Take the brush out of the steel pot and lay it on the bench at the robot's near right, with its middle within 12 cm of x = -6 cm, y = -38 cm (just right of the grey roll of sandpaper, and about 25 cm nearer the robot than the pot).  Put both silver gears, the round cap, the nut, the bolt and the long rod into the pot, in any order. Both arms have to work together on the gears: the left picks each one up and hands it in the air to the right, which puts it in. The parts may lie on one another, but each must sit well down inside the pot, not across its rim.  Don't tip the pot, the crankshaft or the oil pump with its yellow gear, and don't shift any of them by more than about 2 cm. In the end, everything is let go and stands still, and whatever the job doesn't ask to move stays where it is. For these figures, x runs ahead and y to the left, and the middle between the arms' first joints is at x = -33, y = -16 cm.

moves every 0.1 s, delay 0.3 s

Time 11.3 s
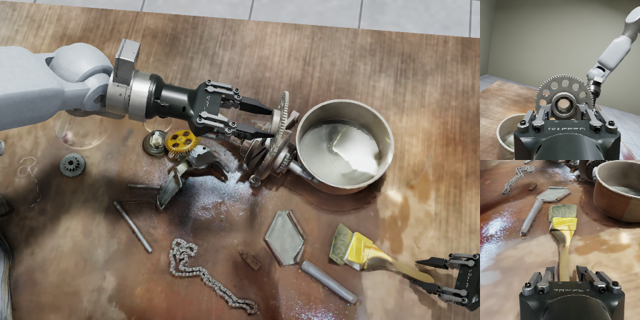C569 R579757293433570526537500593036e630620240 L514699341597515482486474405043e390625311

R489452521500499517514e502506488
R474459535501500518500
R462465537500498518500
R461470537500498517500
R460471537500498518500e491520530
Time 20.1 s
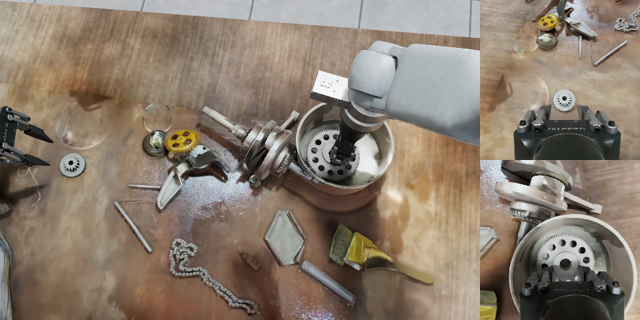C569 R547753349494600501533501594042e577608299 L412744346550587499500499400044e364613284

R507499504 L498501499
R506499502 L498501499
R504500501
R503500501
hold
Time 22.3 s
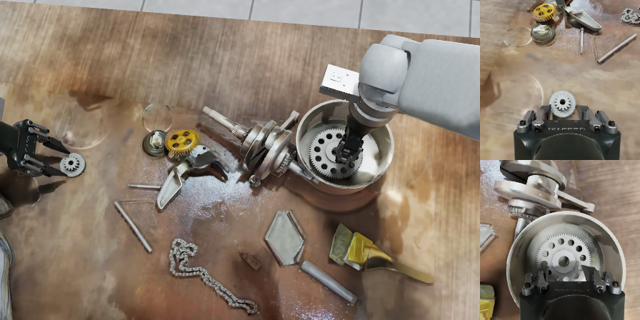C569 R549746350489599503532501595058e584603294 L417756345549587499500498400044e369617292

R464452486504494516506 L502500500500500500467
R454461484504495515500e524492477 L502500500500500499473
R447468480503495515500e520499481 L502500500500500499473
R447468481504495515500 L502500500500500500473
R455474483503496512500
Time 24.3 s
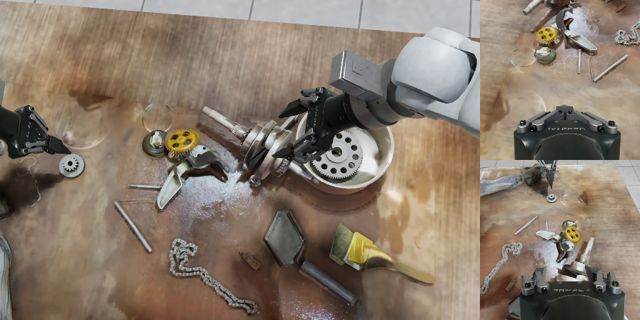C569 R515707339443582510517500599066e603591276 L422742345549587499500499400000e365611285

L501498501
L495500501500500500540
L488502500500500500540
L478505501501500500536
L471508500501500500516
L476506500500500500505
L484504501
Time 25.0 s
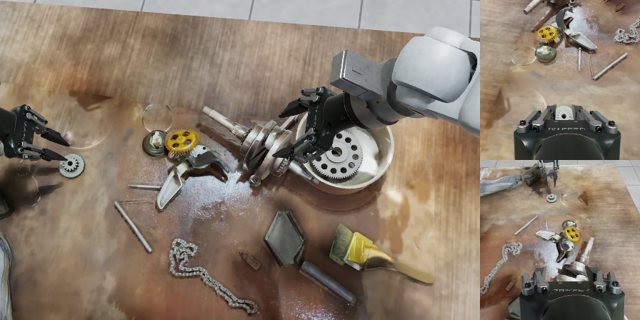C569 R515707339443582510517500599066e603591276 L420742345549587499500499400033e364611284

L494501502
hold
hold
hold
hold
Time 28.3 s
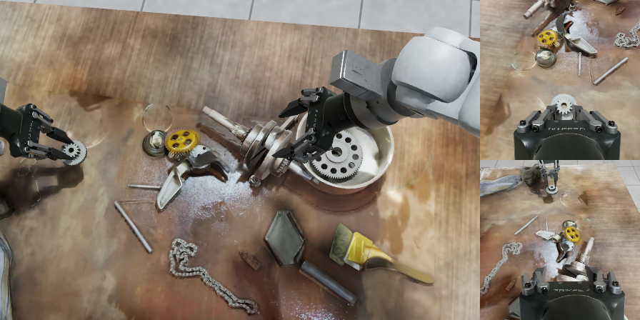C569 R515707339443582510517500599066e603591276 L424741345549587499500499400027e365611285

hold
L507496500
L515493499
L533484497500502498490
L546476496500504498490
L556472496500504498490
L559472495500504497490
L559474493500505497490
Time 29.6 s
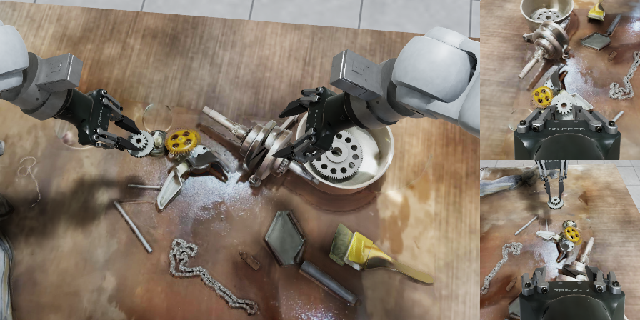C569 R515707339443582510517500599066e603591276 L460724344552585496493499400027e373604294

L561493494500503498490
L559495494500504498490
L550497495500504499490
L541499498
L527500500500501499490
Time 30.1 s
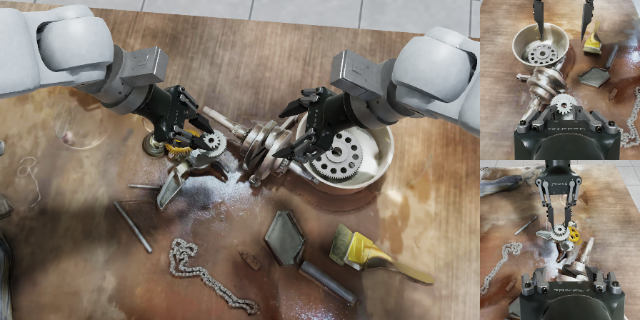C569 R515707339443582510517500599066e603591276 L492718341555583491486499401027e387603306

L517500499
L507500501
L504499500
hold
hold
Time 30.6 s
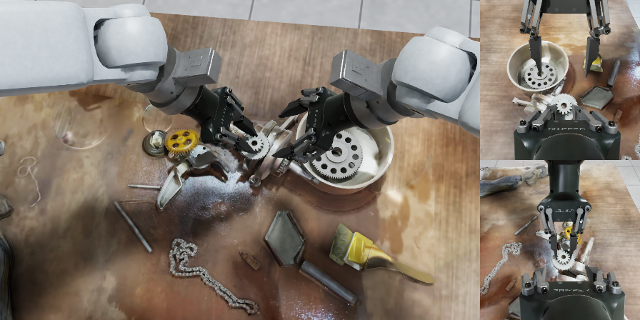C569 R515707339443582510517500599066e603592277 L507718339556582489482499402027e398604313

hold
R497506500
R494513500
R489523500
R485530502
R486525501
R489518501
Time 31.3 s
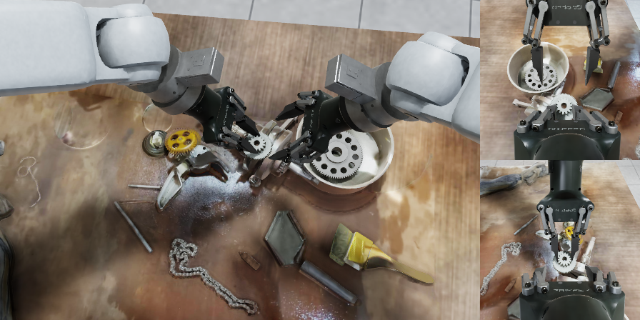C569 R513711339443582510517500599066e602593278 L507718340556582489483499402027e398604314

R493510503
R494508502
R497503502501500500460
R499501501500500500460
R500500500500500500460
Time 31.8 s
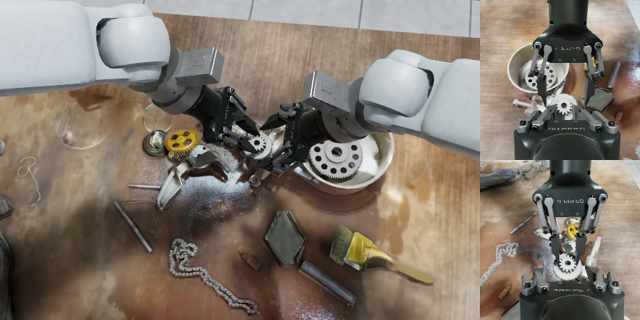C569 R508720339443582510517500599066e598599284 L507718340556582489483499402027e398604314

R500500499500500500460
R500500499500500500460
R500500499500500500460
hold
hold
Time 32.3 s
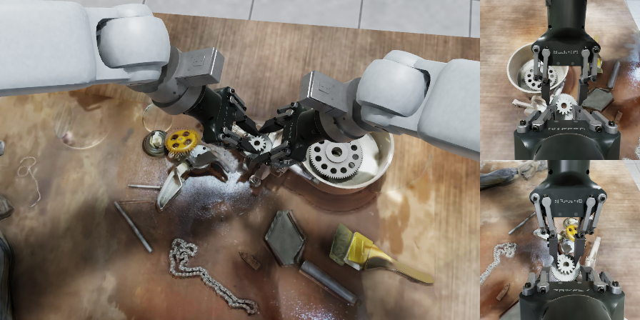C569 R507721340443582510517500599049e598600285 L507718339556582489483499402027e398604314

hold
hold
L500500501500500500516
L500500501500500500516
L500500501500500500513
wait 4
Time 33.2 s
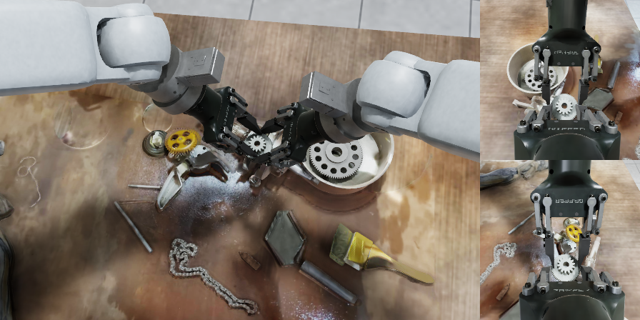C569 R507721340443582510517499599049e598600285 L508718340556582489482499402040e398603313

R507500502 L494493501501500501500
R515501504500501500490 L489485502501499502500
R535503510500503498490 L469488502501498504484
R550503515500504497490 L452498496500498506483
R561503520501505497490 L444519492499497507488
R563504520501505497490 L447533490499497506500
R561512521500505497490 L446541488499497506500
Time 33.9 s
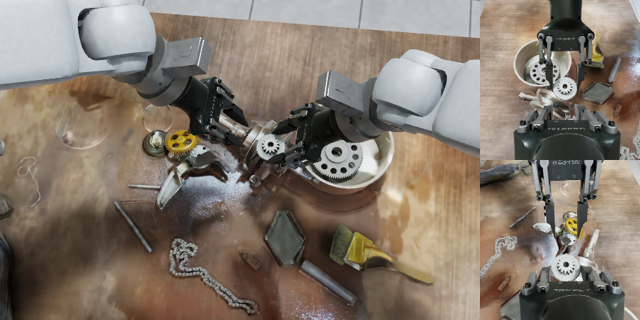C569 R516722340444583509518501598049e601600283 L499714342552585492485500401032e393601310

R557519522500505497490e511518495 L447541488499498505500
R530539518500504497490e502531507 L448540488499498505500e477517486
R503553515501503499490 L447540489500497506500e478517485
R485552508 L455534491500497505500
R486546507 L462529491499498504500
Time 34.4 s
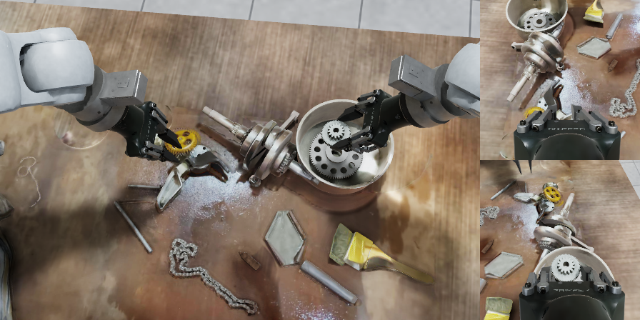C569 R543729349449585512524500597049e606604279 L471730339543590495490500401025e381604302

R490532508 L474519494499498503500
R493523506 L483513495
R497514507 L494506497
R498510505 L497503496
R499505505 L500500497
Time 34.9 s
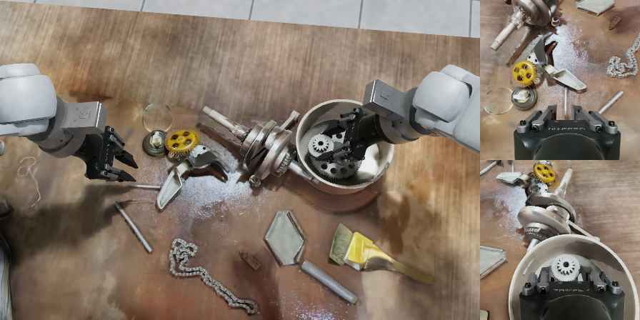C569 R538750351449585512525501597049e601619286 L452745336537593498494500400025e375609297

R500501505e495498504 L500500497
R500499505e496497503 L500500497
R502500505 L500500497
R502500504 L500500497
R502500504 L500500497
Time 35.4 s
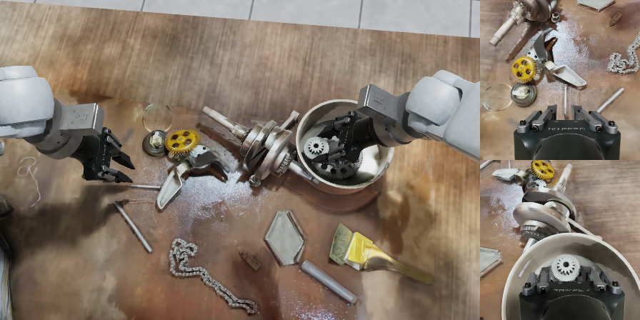C569 R537754352449585512525501597049e599622288 L450746336536593498494500400025e374609297

R502500504 L501500498
R502500503 L501500498
R502500503
R502500503
R501500503
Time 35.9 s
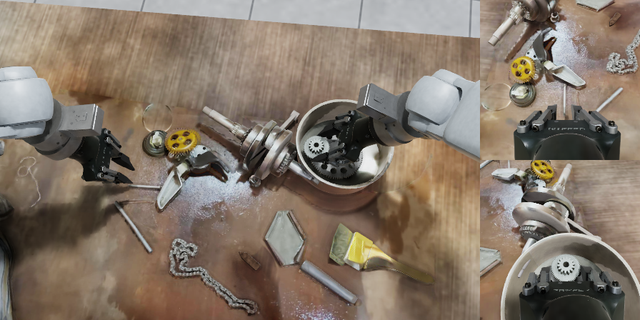C569 R537754352449585513525500597049e598622288 L450746335537593497494499400025e374609297

R501500503
R501500503
R501500503
R501500502
R501500502
R501500502
R501500502
R501500502
R501500502
R501500502
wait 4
R500500500500500500514 L502506500
R500500500500500500513 L505512500500502500500
R500500500500500500511 L508522500
L510528502501502500500
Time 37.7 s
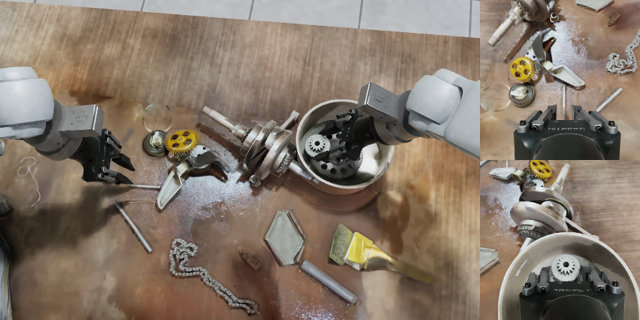C569 R538754353450585514525500597049e598622288 L451746335537593497494499400025e375610297

R503492499500501500500e500489500 L508524500
R507485498500503500500e504483496 L506516501
R515467495500505500500 L504510503
R522454492500508501500 L503508502
R530448489501510502500 L502504502500500500475
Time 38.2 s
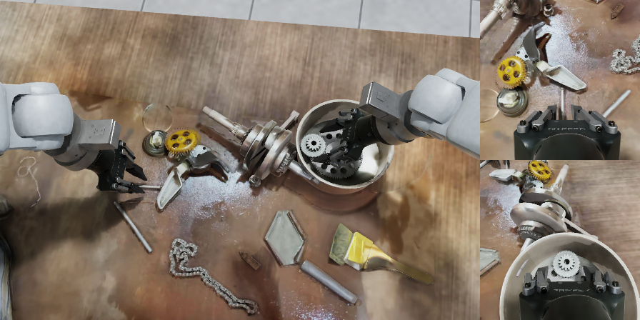C569 R539751353450585515527499596060e601617285 L455757334536593496491499400025e381615304

R532449483501510502500 L500501501500500500475
R539460474501510502500 L499500501500500500486
R543468468501510502500
R547478462500510502500e535494433
R546481462500510502500e532501429 Le505496503
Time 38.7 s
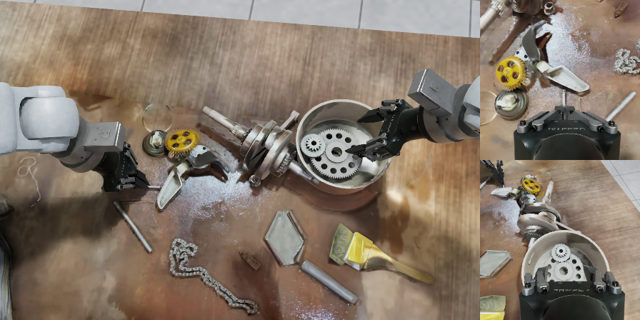C569 R553729348451584523541499591060e612604271 L456759334537593496491499400004e382616305

R545482461500510503500 Le505495504
R545482462501510502500
R539484468501509502500 L496500502
R530486473501507502500 L493499502
R520490483501505502500 L491496503
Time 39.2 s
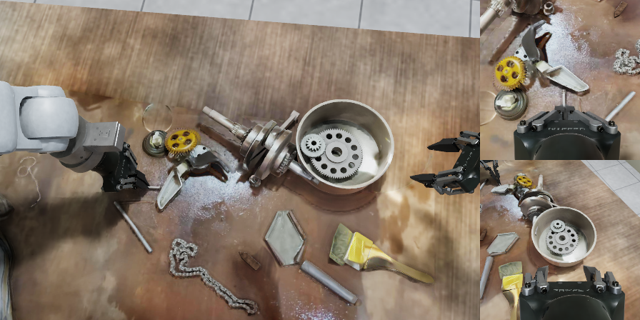C569 R578719331454583532556499583060e627601239 L456759334537593496491499400004e383615306

R511493490500503502500 L493493503
R504497495 L498481502
Re501506494 L502472500
Re501505496 L512468501
L519470501
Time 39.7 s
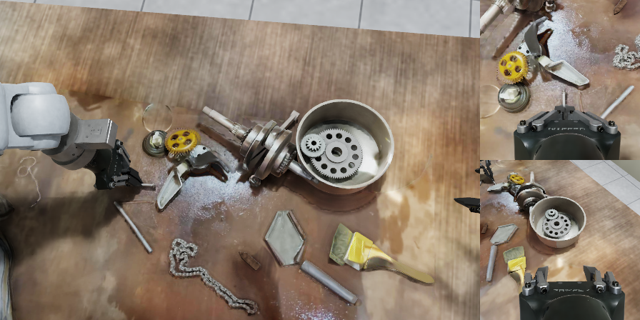C569 R591714321456582537564500577060e632607216 L453756335536593496491499400004e381613304

L518478500
L513486501
L505495499
L503498500
hold
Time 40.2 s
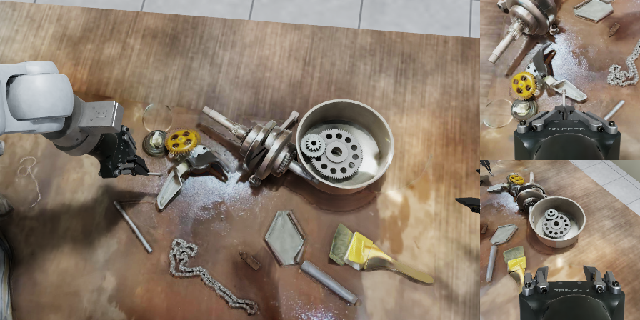C569 R591714321456582537564500577060e632608215 L458744336537593496491499400004e380607302

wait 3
L507495501
L514490501500499500497
L531478503500498499497
L543470503500497499497
L554468504501497498497
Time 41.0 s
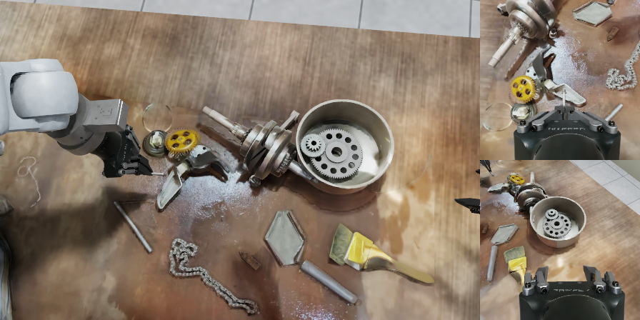C569 R591714320456582537564500577060e632608215 L461742336536593496492499400004e381606303

L557471503501497498497
L559478502500498498497
L560483503500498498497
L560491505501497499497
L562495506501496499497e552496521
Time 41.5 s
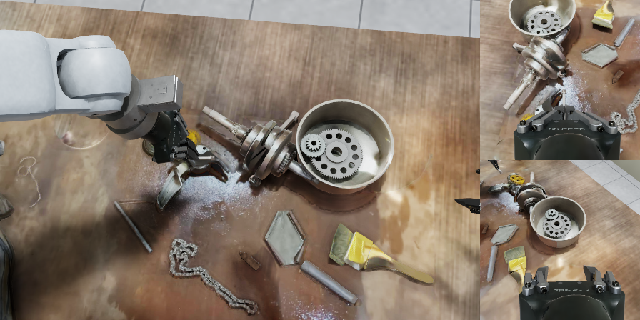C569 R591714320456582537564500577060e632608215 L485728338539592499498499400004e391602309

L562500505500497498497e558496519
L561501509501497498497
L560506510501496499497
L561509508500496499497e557510510
L553525508500497499497e556517507
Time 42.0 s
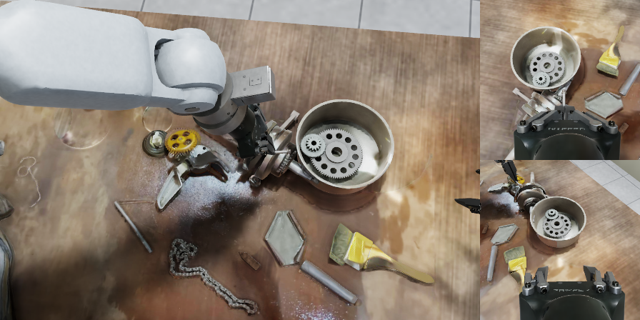C569 R591714320456582537564500577060e632608215 L517724339541591500504499400004e415602319

L545539511
L528547508
L521544508
L511534509
L507524505
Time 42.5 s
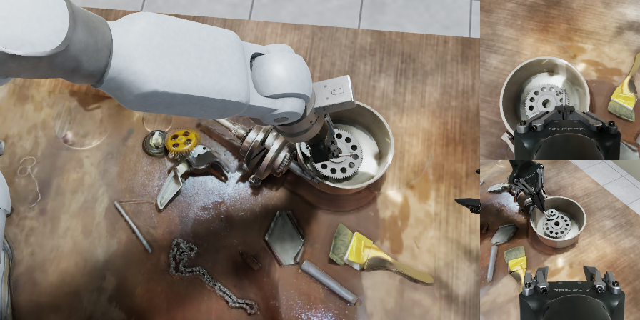C569 R591714320456582537564500577060e632608215 L545736341542591502507498400004e441612324

L503514506
L501511503
L500506503501499499515
L500503502501500499515
L499501500500500500511e504495499
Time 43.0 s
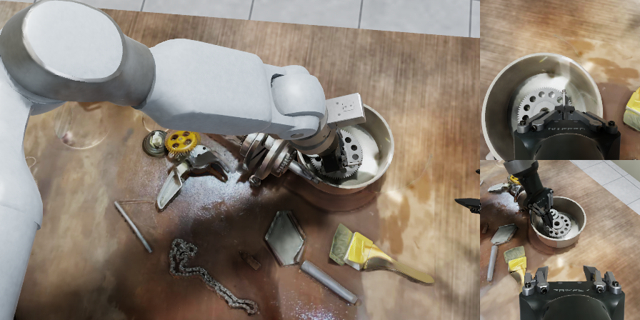C569 R591714320456582537564500577060e632608215 L550750343542591502508499400004e449623324

Le505495499
L500500502
hold
hold
hold
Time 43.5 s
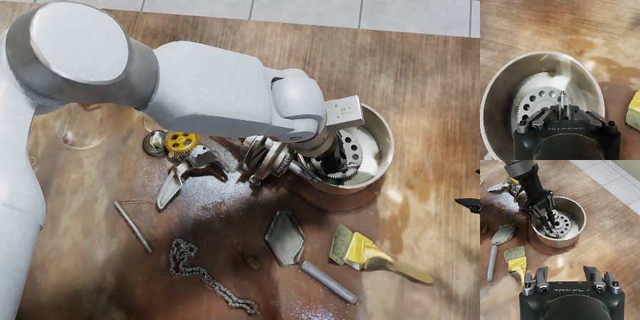C569 R591714320456582537564500577060e632608215 L550751343543590503509499400017e450622324

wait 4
L496491500500502500500
L493482500500504500500
L485462501501508500500
L479449498500512501500
L467447496501515501509
L456454493501516501509
L442474488500516502506e453473494
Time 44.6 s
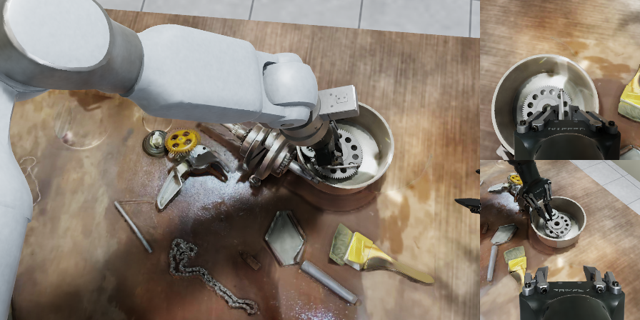C569 R591714320456582537564500577060e632608215 L546741343543591499500499400017e445614324

L437488486500515502500e450484493
L434497482499514501500
L436497483500514501500
L435501484500514501500
L435503483500514501500
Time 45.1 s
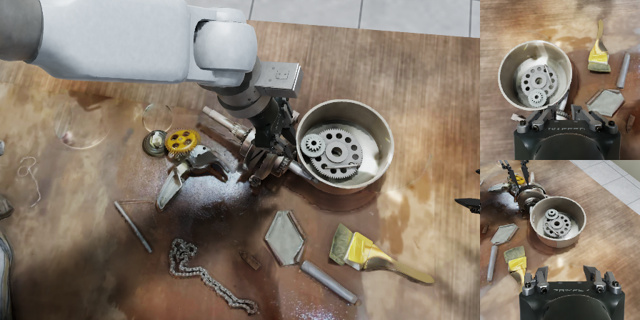C569 R591714320456582537564500577060e632608215 L519725339539592489471501404025e426597320

L435509484500514502500
L437513485499514501500e463504487
L438519486499514501500e464511489
L439524487500513501500
L442527485500514501500
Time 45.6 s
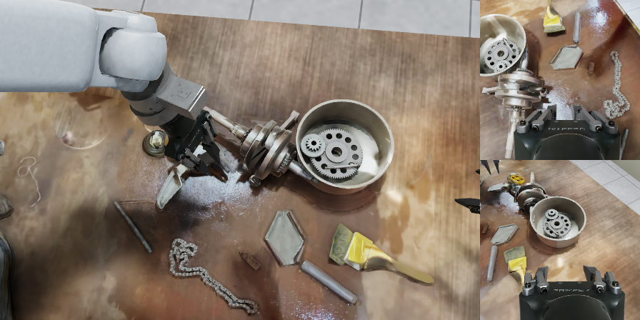C569 R591714320456582537564500577060e632608215 L486727331533592480446501416025e407592314

L443529486499513501500
L451526489499511501500
L457522493500509501500
L472515496501506500500e486510495
L482510497500503500500e489508495
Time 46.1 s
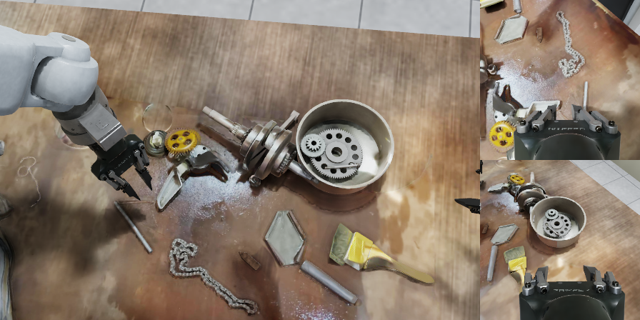C569 R591714320456582537564500577060e632608215 L456740324524593472426499433025e393597309

L494503499
L499500501
hold
hold
L503505497
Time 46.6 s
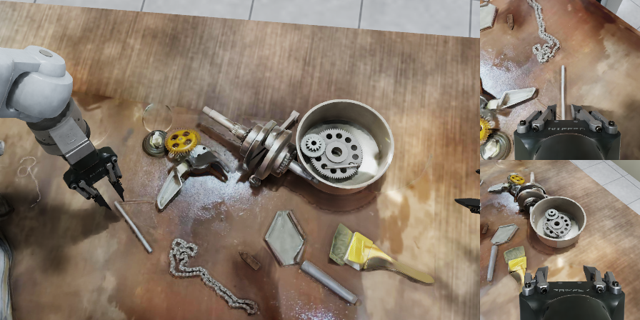C569 R591714320456582537564500577060e632608215 L444745322521593470421499439025e389601308

L506510493
L510521486
L514527483
L510524485
L506518491
L503512497
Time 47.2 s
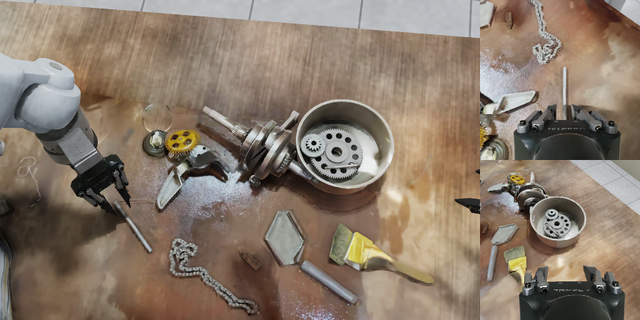C569 R591714320456582537564500577060e632608215 L447751319522593471421499439025e391604309

L502509498
L501505500501500500475
L501502501501500500474
L501500501500500500484
L501500500500500500493
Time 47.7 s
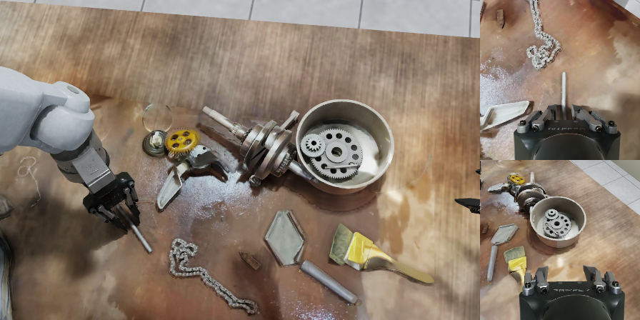C569 R591714320456582537564500577060e632608215 L450759315522593470421499439020e394609312

L501500500500500500493
L501500500500500500493
L501496500
L501492500
L502481500
L502472500
L509469502
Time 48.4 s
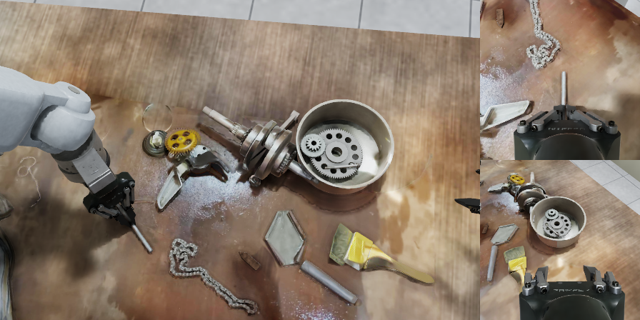C569 R591714320456582537564500577060e632608215 L450758315521593470421499439007e394608312

L514470503e493486492
L513479502e495492495
L510487503
L504494500
L502497501
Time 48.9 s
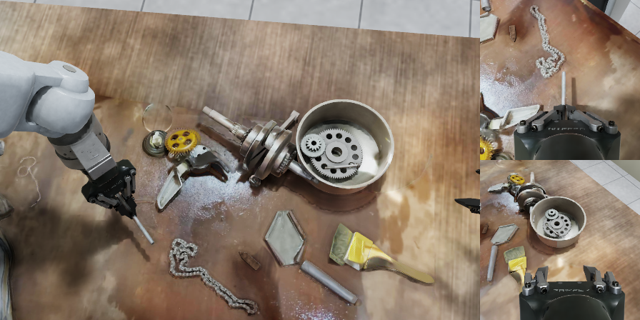C569 R591714320456582537564500577060e632608215 L453745317521593470421499439007e391602309

hold
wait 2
L508496501500498500493
L515493503500495500493
L532485508500491499493
L544479510500488499493
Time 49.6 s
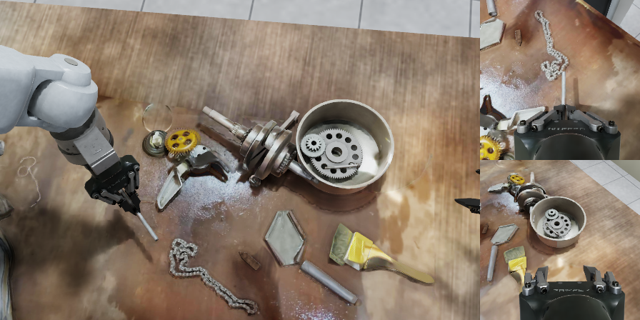C569 R591714320456582537564500577060e632608215 L455743317522593471421499438007e391600309

L553474513500487498493
L554474513500485498493
L555477514500484499493
L557480514500485499493
L558485515500485499493e521509512
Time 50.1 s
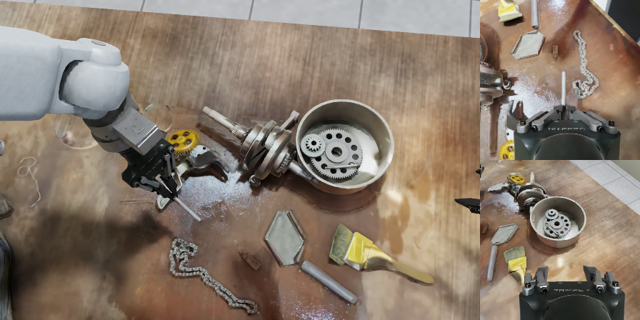C569 R591714320456582537564500577060e632608215 L474733322529592475436499423007e397598311

L558489516500484499493e522514513
L560494516500484498493
L560497516500485498493
L559501516500484499493
L560502518500484499493
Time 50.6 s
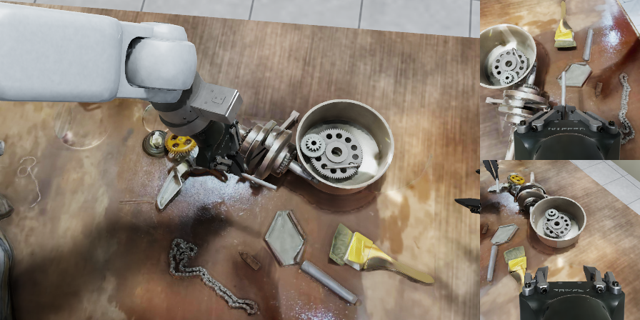C569 R591714320456582537564500577060e632608215 L504725330537592484462499408007e408601317

L559505517500485498493
L558508518500484498493e549511506
L547526514500488499493e550515504
L536542513501492500493
L517551508500495501493
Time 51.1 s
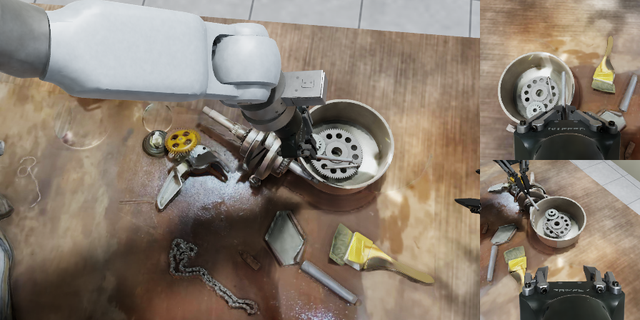C569 R591714320456582537564500577060e632608215 L535726337542590495490499401007e427610323

L509546504
L503534506e518514498
L501524504e515507498
L500514505
L499511503
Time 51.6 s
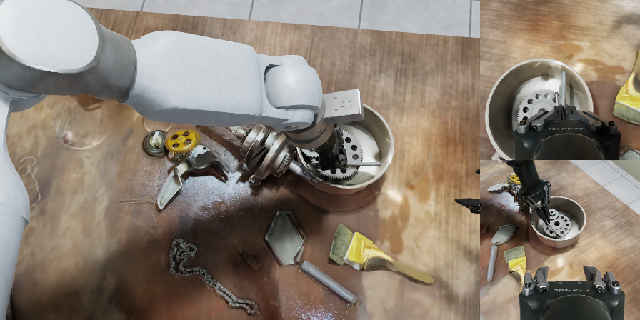C569 R591714320456582537564500577060e632608215 L549745340543590498499499400007e445622325

L500507501500500500514
L500504501500500500511
L500501501501500500509
Le503497500
Le503497500
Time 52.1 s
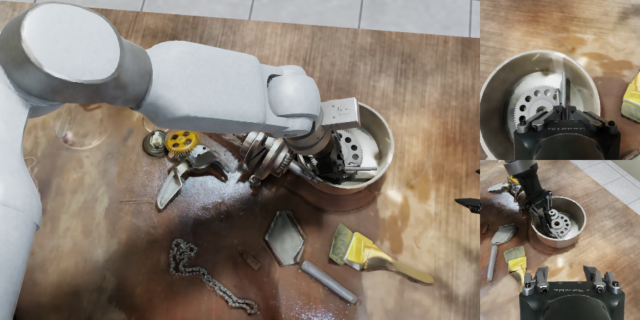C569 R591714320456582537564500577060e632608215 L549751341543590499500499400012e448624324

hold
hold
hold
L497492500500496500500
L494484501500493500500
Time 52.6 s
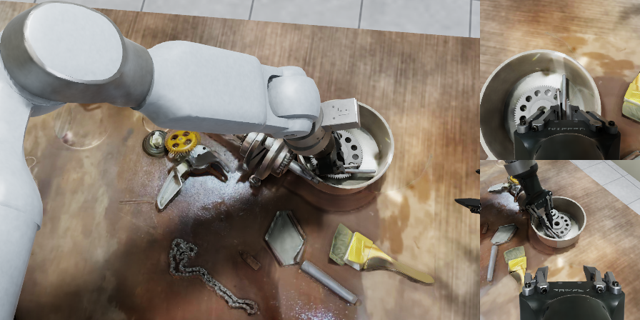C569 R591714320456582537564500577060e632608215 L549751341543590499500500400017e448623324

L487466500499487500500
L482453499499481501500
L472449493499477501515e464462498
L464453485499475500516e463462495
L450472479500476501511
L445488473499477501500
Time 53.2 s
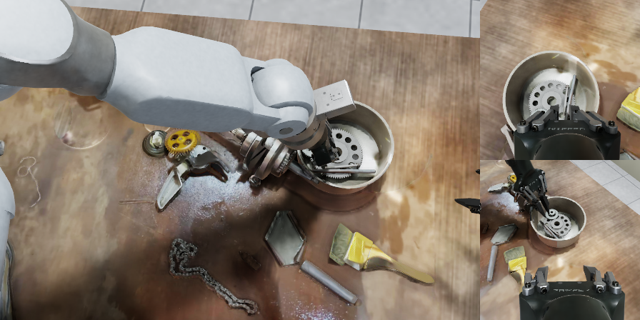C569 R591714320456582537564500577060e632608215 L542736343541591510526499403019e437616325

L441499468498478501500
L441501470499478501500
L445512474498479501500
L452520479498480501500
L475532492499488501500
